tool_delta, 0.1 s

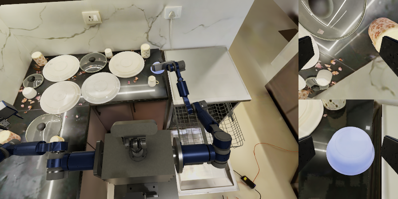R 61 946 916, -20 66 73, 96 -1 28, 86. L -802 852 382, -12 98 16, -68 4 -73, 86. Camera 1032, -1 85 53, 100 1 0

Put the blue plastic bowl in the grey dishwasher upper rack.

R500500500 L499500501500500499500
